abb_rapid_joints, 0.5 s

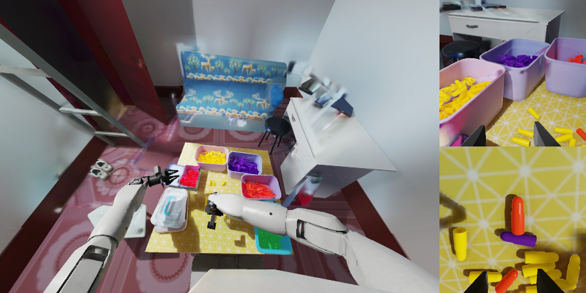R joints -33 -16 84 76 58 11 68, 382 87 99, 0 1 -100, 18 98 1, 35. L joints 9 35 -15 -56 35 -27 75, 554 317 254, 37 -92 -9, -93 -37 -1, 34. Torso joints -268. Base. Camera 159 61 1003, 63 0 -78, 0 -100 0
T_ROB_R: MoveAbsJ [-32.7,-16.0,83.9,76.3,58.1,11.0,67.9], vmax, fine, tool0;
T_ROB_R: g_MoveTo 34.5;
T_ROB_L: MoveAbsJ [9.0,34.7,-14.9,-55.7,35.2,-26.7,74.9], vmax, fine, tool0;
T_ROB_L: g_MoveTo 33.6;
Set_torso [-267.7];
Set_base [0.0,0.0,0.0];

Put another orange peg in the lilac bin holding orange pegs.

T_ROB_R: MoveAbsJ [-31.5,-14.3,84.7,71.4,59.6,11.3,64.2], vmax, fine, tool0;
T_ROB_R: g_MoveTo 36.2;
T_ROB_L: g_MoveTo 35.0;
